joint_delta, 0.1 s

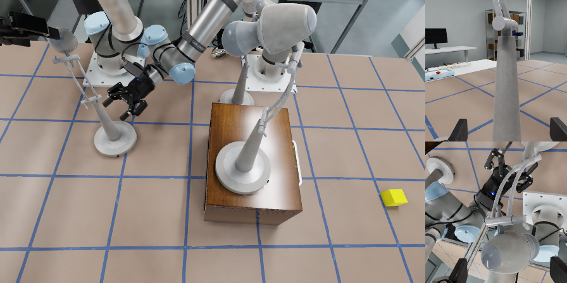R joints 73 -75 57 -27 -81 -21, 403 -325 461, -63 35 -69, -13 -93 -35, 88. L joints -146 -121 -103 -144 -106 178, 373 -275 146, 77 -63 -14, -64 -77 -1, 87. Camera 869 26 825, -50 6 -87, 1 100 7

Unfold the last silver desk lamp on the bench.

R499508484508499499499 L498506491502498499501
